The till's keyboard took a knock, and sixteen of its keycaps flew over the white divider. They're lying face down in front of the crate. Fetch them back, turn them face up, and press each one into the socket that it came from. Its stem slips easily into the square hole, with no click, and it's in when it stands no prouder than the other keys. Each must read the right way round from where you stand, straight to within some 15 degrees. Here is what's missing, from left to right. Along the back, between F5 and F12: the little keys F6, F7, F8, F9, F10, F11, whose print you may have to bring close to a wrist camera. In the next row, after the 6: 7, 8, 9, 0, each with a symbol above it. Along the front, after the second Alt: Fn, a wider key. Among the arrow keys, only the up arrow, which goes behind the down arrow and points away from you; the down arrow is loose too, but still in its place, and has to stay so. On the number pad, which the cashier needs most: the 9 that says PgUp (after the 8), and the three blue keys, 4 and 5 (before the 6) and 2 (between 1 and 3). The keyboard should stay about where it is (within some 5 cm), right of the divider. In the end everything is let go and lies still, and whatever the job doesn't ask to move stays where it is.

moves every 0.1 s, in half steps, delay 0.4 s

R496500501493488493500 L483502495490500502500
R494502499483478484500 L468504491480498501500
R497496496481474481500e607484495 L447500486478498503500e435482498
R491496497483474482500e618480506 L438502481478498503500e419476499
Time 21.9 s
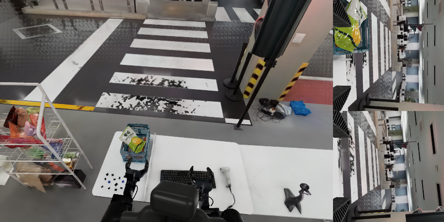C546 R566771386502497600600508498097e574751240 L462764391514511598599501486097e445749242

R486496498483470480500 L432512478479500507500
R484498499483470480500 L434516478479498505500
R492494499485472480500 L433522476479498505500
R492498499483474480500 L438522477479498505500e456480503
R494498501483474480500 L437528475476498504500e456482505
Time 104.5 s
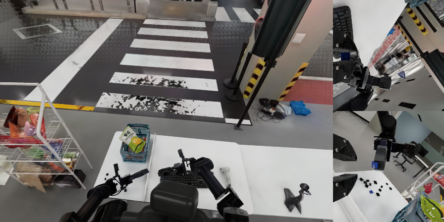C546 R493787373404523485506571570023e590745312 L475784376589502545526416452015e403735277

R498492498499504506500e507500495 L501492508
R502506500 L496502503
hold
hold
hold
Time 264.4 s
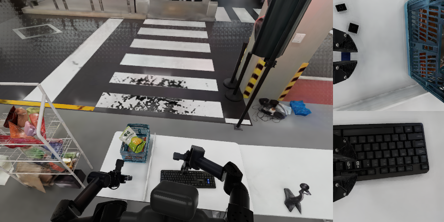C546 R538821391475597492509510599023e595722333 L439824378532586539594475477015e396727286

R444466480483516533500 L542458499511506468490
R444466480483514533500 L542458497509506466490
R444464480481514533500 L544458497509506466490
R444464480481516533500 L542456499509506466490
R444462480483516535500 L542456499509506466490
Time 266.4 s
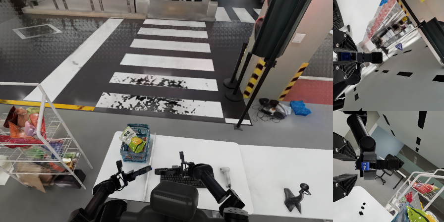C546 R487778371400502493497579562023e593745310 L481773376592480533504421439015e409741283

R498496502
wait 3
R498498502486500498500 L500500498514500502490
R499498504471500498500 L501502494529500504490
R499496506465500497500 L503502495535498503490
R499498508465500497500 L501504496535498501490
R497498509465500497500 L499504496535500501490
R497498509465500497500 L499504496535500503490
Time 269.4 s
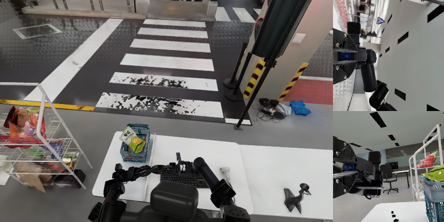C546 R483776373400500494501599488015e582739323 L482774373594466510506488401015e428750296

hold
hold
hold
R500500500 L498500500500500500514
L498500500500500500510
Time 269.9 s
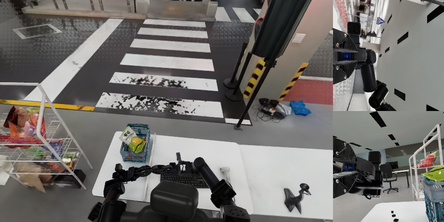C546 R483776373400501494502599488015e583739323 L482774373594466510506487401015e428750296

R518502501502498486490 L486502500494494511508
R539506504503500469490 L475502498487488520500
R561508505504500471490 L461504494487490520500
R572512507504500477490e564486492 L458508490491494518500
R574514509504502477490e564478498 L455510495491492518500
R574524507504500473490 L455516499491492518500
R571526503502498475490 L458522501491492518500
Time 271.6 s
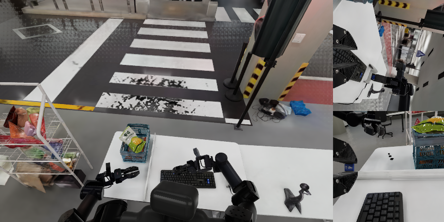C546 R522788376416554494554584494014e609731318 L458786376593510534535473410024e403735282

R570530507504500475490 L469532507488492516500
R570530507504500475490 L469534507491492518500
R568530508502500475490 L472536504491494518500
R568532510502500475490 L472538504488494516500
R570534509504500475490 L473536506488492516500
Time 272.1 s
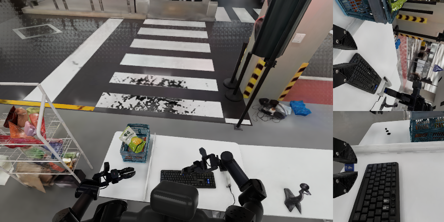C546 R539796377430571496571570496014e615726318 L449795379588527540547471417024e399731281

R570534507504502475490e518480499 L471534509491492518500
R568534508504502475490e516480500 L475536506491492518500
R570536505502500475490 L475538506488492516500
R568536506502500475490 L477536506488494516500
R566536508502500475490 L475536508490492516500
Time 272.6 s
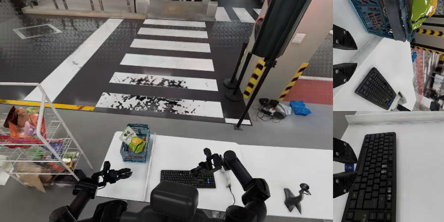C546 R556804378447585498585553498014e618723318 L441805381579544543558472423024e397728282

R566538508504500475490 L475538508490492516500
R560538509504500477490 L479536505490492516500
R537524504502500488490 L489520506493496509500
R531522501501502482490 L490522504492496511500
R531522505502502475490 L485530504491492518500
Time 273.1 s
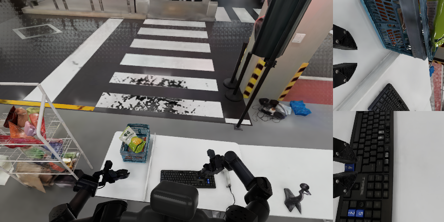C546 R573814379466594500594534500014e620720318 L434815383567560544567475430024e396726284

R518520501503500479490 L490524504492492515500
R516518501504498475490 L492518503488492516500
R516516500504500471490 L492518501487490520500
R504512499501500482490 L499508504492494513500
R504510499 L502506500490494514500
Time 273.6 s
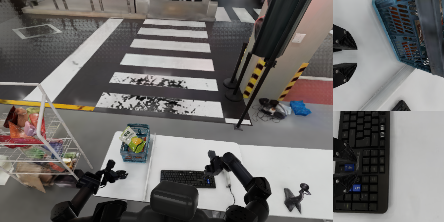C546 R582820380484599502599516500014e619721318 L429823384555571543575480437024e396726286

R512510502 L496512501487490522500
R512508502 L507502503492494513500
R510508502 L509502503492494511500
R509508503 L498510498487490520500
R509510503 L507506503485488523500
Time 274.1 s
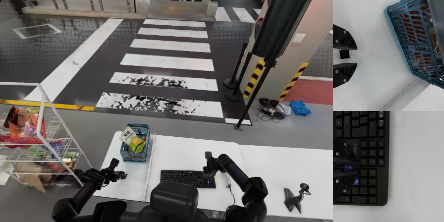C546 R585823380499600504600501501014e617723318 L426827384538584539583487446024e396726289

R509508503 L507504505485488523500
R507504503 L507500505494494511500
R505502503 L509496505
R503500504
R505500503
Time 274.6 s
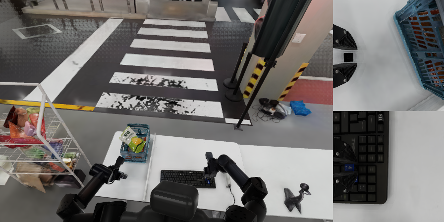C546 R586826380499600504600501501014e617724318 L425830384518593532589498455024e399728294

R505500503
R505498503
R503498504
hold
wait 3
R502506500 L500506498
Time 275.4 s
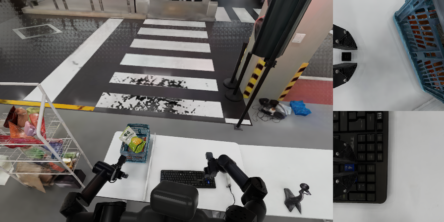C546 R587826380500600504600500501014e617724318 L426829385515594531590500456024e401730296

R502512500 L500512498
R500510498 L500514500
R498508498 L504514497
R500508498 L504510499500502500500
R498506498 L502506502
R498504498 L502504502
R498502498
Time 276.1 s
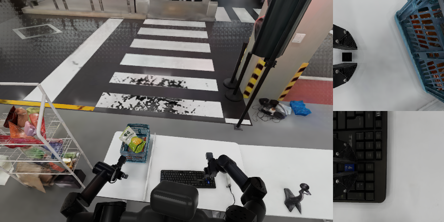C546 R587827381500600504600500500014e616724318 L426831385515594531590500457024e402730296

hold
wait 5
R500502498 L500500500500500500485
R499500496 L500500500500500500485
R500500498 L500500500500500500488
L500500500500500500494
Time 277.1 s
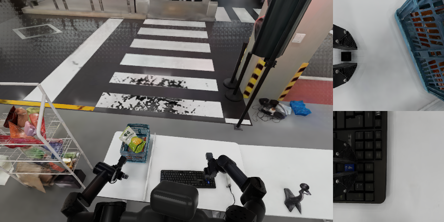C546 R587828381500600504600500500014e616724318 L426832385516594531590500456024e402731296

L500500500500500500494
L500500500500500500494
hold
R503498504
hold
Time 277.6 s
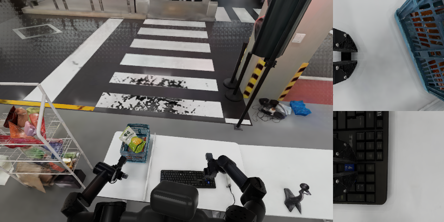C546 R587828380500600504600500501014e616724318 L426832385516594531590500456015e402731296

hold
hold
hold
R498500500500500500514
R498500500500500500506
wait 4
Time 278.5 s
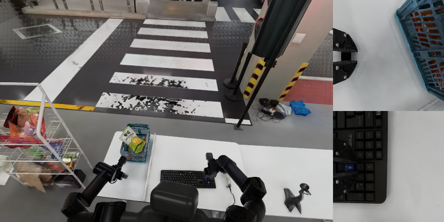C546 R587828380500600504600500500018e616724318 L426832385516594531590500456015e402731296

R500496500
R500490500
R500492500500500500486
R502496500500500500486
R502502500500500500491
R502506500
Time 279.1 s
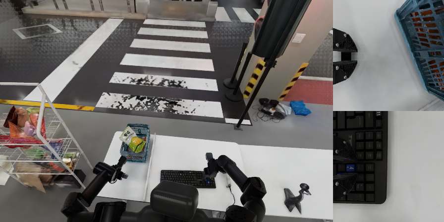C546 R587828380500600504600500500020e616724318 L426832385516594531590500456015e402731296

R502510500
R500510498
R500506498
R500504498
R500504498
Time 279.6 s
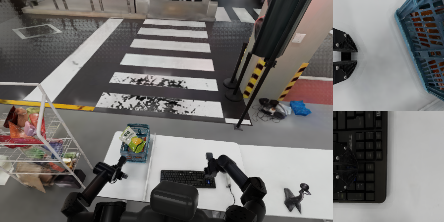C546 R587828381500600504600500500004e616724318 L426832385516594531590500456015e402731296

R500504498
R499502496
R501502496
R501504496
R502504498
R502502498
R502502498
R502502498
R502502498
R502502498
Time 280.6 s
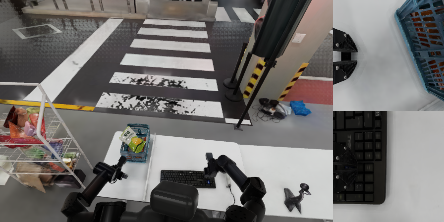C546 R587828381500600504600500500004e616724318 L426832385516594531590500456015e402731296

R495488497504494514520 L502488500502502486490
R489472496509488529520 L504474499504502471490
R473462496509488529516 L504468497504500471490
R447462498508490525506 L521466495504500473490
R437470496508490523500 L527472494503500479490
R443474495508490523500 L527472494503502479490
R439474495508490523500 L538466494504502475490
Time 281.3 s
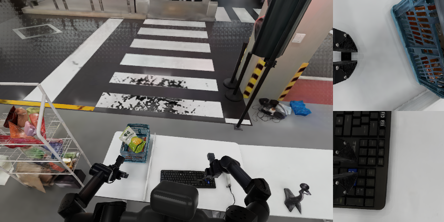C546 R585825380486599507599513506020e620722316 L428829385529590532588488454015e400729294

R443476497507492521500 L530472495503500479490
R441476495507492521500 L529472493503502479490
R437476496508490525500 L536468494504502475490
R441478495508490523500 L530472495503500477490
R444478495507492521500 L529474493503500477490
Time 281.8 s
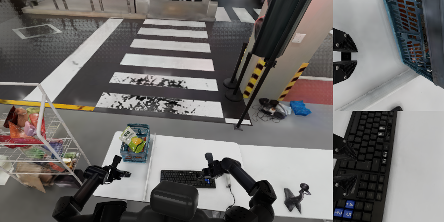C546 R569818379465593511593534516023e624721312 L437821383548581534583470453015e397726290

R436476494508492523500 L536470494504502475490
R441478495505492521500 L531476493503502477490
R441478495505490521500 L532474495503500477490
R435474496508490525500e487522492 L534470495504500475490
R438478493508492523500e489522492 L532474495503500479490
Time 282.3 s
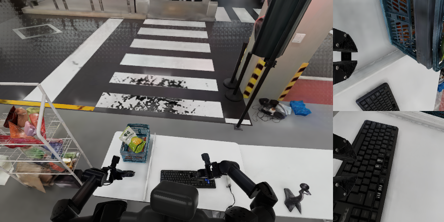C546 R553813378445583513582551525023e625723309 L446813382565567535574455450015e396726287

R436478494506492523500 L530474495503500477490
R434474494508490523500 L536466494504502475490
R440478493505492521500 L530474495503500477490
R442478491505492521500 L532472495503500477490
R436476494508490525500 L534468495502500475490
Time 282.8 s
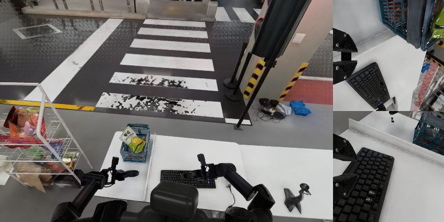C546 R537807376428569512568565535023e622727308 L455806380578551536562442448015e398729285

R440478493506490523500 L530470495503502477490
R442478493505492521500 L528470496503502477490
R439474495508492523500 L532464497504500475490e521524491
R442476493505492521500 L530468497503500477490e521524491
R444474493505492521500 L528468498503500477490
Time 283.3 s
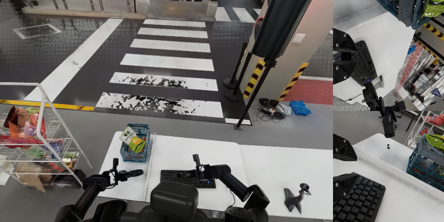C546 R521801375414551509549575545023e618730309 L465798379588532536547431445015e400732283

R441468495508490523500 L528462498504500475490
R444472495505490521500 L526466498504500477490
R439464495506490525500e456526505 L526460496502502473490
R429450497509490531500e446528506 L532448495503502469490
R429430497510488535500 L532440497505502465490
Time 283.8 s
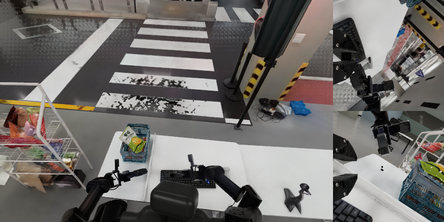C546 R506794373405532505530580552023e611735311 L473789378593511535531424443015e405737282

R441426497510488535500 L528438496505502465490
R470454503507494519500 L514464500503500479490
R490488504 L504490501
R503500506
R501498504
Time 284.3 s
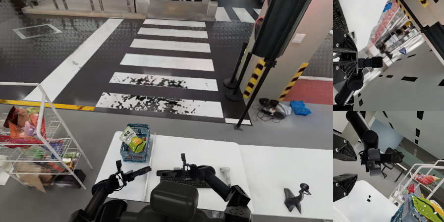C546 R490781371400506495502580560023e601740313 L480776376593484533508421440015e410742282

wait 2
R499496504486500498500 L500500498514500502490
R499496504469500499500 L499500496531500503490
R497496509465500499500 L501504496535500503490
R497498509465500497500 L501504496533500501490
R497496509465500497500 L501504496533500503490
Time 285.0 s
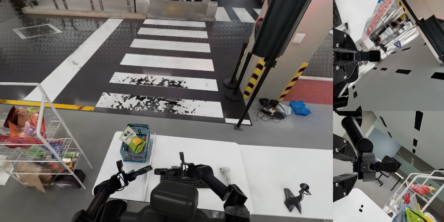C546 R487777371400501493497580559023e597740315 L481773376592478533504422437015e412744282

R499494508465502497500 L501504496535498503490
R497496509465502497500 L499504496535498503490
R497498509465500497500 L499506496535500503490
R497496509465500497500 L500504498535500503490
R500496510465500497500 L500504500535498501490
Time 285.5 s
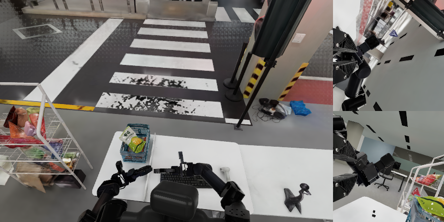C546 R486777372400500493498595532023e594739319 L482773375593471524505446416015e418747285

R500498510465502497500 L500506498535498503490
R498498510465502497500 L498506500533498503490
R493498505480500499500 L497502505518498501490
R488498504 L497500507
R490498502
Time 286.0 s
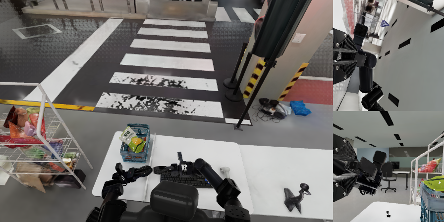C546 R485776373400501493501600500023e589737323 L482773372593466514505476403015e427751291

R494500501 Le487492506
R494500501 Le485492506
R494498501 L501506496
hold
R500500500500500500485
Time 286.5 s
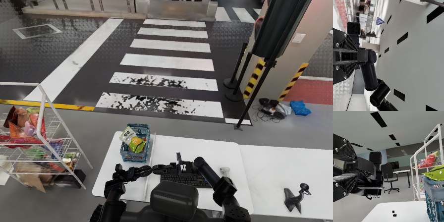C546 R483776373400501493501599488023e585736325 L482774373593465511507487401015e431752295

R500500500500502500485
R500500500500502500489
R500500500500500500494
R500500502500500500494
R500500502500500500494
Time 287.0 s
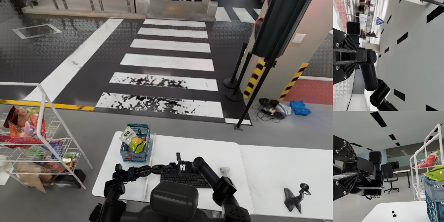C546 R483776373400501493502599488017e584736325 L482774373593466510506487401015e430751296

hold
hold
hold
hold
R502500500 L498500500500500500514
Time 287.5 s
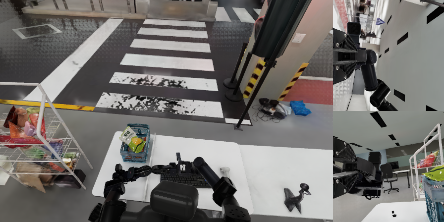C546 R483776373400501493501599488015e584736325 L482774373593466511507487401015e428751295

L498500500500500500510
R516500501511490492490 L488500500491492509500
R528500500522480484490 L478500501482484517496
R551502504525478480490 L458506492480484517494
R565508502521480480490 L452510489482486515495
R557510501516486485490 L459510494486488512500
R555514500516484487490 L459514498486488512500
R562522496520480485490 L456520501484486515500
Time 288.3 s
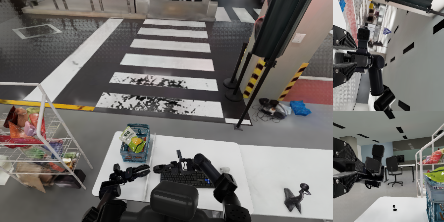C546 R487776373401509485509600498015e586732328 L478774374594474521516480403022e421748288

R553518502516486485490 L460520500488488512500
R551518500516486485490 L462522500486488512500
R560526495520482483490 L456528503482486515500e464466479
R552520498516484485490 L460522502486488512500
R552522498516484487490 L464526502486488512500
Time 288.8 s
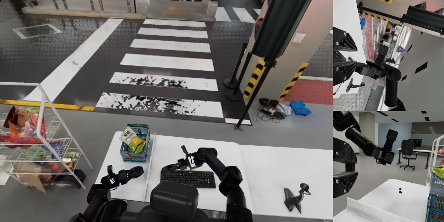C546 R503780374407525474521596516015e592724333 L466778374593490535531470409019e409741278

R558528497520482485490 L460532502484486515500
R552524498516486485490 L464524502488488512500
R550522498514484486490 L466526503486488512500
R558528497518482485490 L460534504482486515500
R552526498516486487490 L464526504486488512500
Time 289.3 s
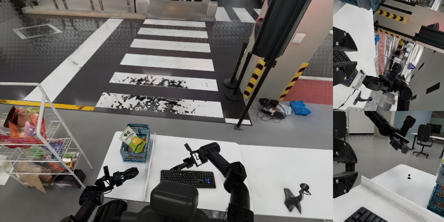C546 R516786374415541467530589534015e597719335 L456785375588506546545463419019e402734274

R552526496516484485490 L468530503486488512500
R556530497518480483490 L462536504484486515500
R548524499514486488490 L466528503488488512500
R550528496514486488490 L468530503486488512500
R560536497520482483490 L462538506482484513500
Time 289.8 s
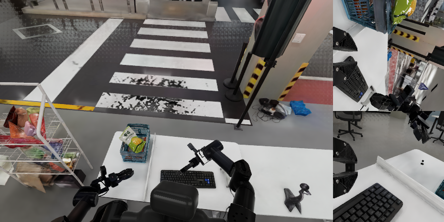C546 R530793374426557464535578551015e602715334 L446792377581523554559460430019e397728272

R550528496516484485490 L468528505488488512500
R548528495514484488490 L470530503488488512500
R554534498518482485490 L464538504484486515500
R550530496514486486490 L470530505486488512500
R548530495514486488490 L471530507486488512500
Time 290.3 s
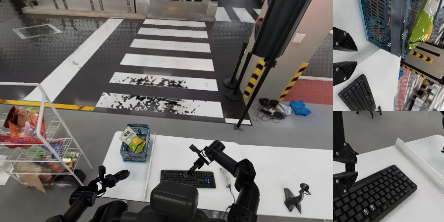C546 R544801375440571464536564568015e607712333 L437801379570539560572459444019e394723271

R554538498520482485490 L467538507484486515500
R548534495514486486490 L473532506488488512500
R543534493514484488490 L476534504485488510500
R548540499518482485490 L472540504484486513500
R546536495514486486490 L475532506488488512500
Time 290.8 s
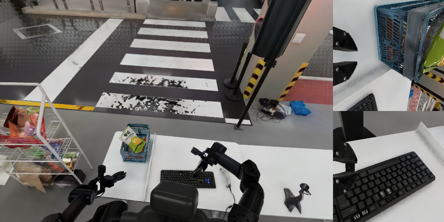C546 R557808375454583469532548581015e612711330 L428810380556555562583462458019e392721272

R533532493514484486490 L476532504486488512500
R527530494518482485490 L480534501482486515500
R519524491514486488490e514508484 L486524504487488510500
R515518494516484487490 L497518505486486512500
R511518494520482485490 L492522501482484515500
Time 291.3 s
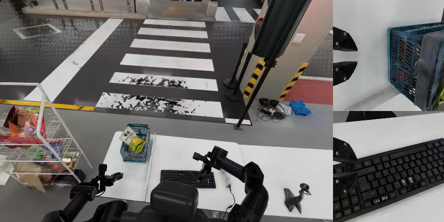C546 R569817376470592477526531591015e617710327 L420819381542568560591468473019e393722275

R505512491512486488490 L505508503489492508500
R503510491514484488490 L500508502488488512500
R508512501522480482490 L498512498480482517500
R505514491520478483490 L507508503480482517500
R505512491518480483490 L503506508480482517500e531540532
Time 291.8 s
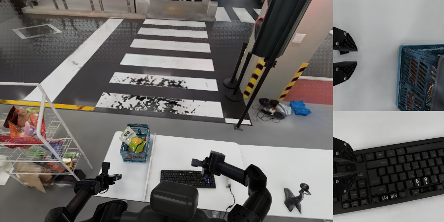C546 R575822376485598489515513598015e620711324 L416825382525581553597477489019e394724279

R505510493509490491490 L505508505480482517500e538544535
R501510492 L501506508480480517500
R500506498 L501500508489488510500
R499504496 L507500507
R497504496
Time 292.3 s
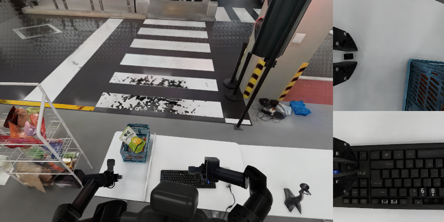C546 R577825376499600504500496600015e620711324 L414829381503592540600493507019e399730284

R499504496
R499502496
R499502496
R499502496
hold
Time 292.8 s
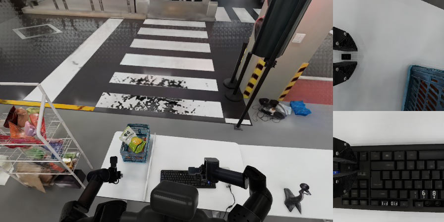C546 R577826376499600505500495600015e620711324 L414829382495594534599500515019e403734289

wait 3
R498506498 L500504500
R496512499 L500510500
R496512499 L500512500
R498508500 L500510500
R498508500 L500508502
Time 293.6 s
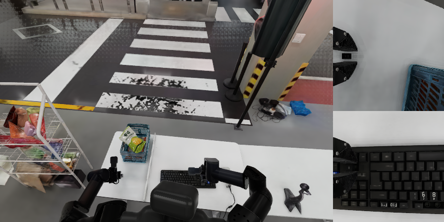C546 R577826376499600504500496600015e620711324 L414829382495594534599500515019e403734289

R498504502 L500504502
hold
hold
hold
L500498502500500500482
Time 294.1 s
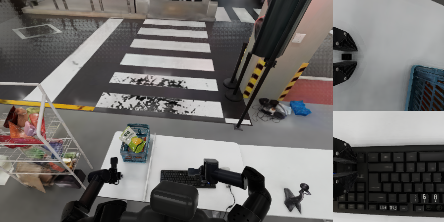C546 R576828375499600504500496600015e619713324 L414832381495594534599500515019e404735289

R496498503 L500498502500500500482
R496500503 L500500500500500500489
R498500502 L500502498500500500492
L500502498500500500492
L499502496500500500492
hold
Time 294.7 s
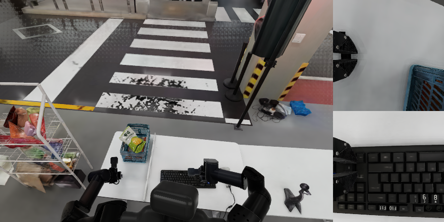C546 R576829375500600504500496600015e619713324 L414832382495594534599500515009e404735290

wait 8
R497498505
R497498505
R497498505
R497498505
R497498505
R497498505
R497498505
R497498505
R497498505
R497498505
R497498505
R497498505
R497498505
R497498505
R497498505
R497498505
R497498505
R497498505
R497498505
R497498505
R497498505
R497498505
R497498505
R497498505
R497498505
R497498505
R497498505
R497498505
R497498505
R497498505
R495496507
R495496507
R497496505
hold
hold
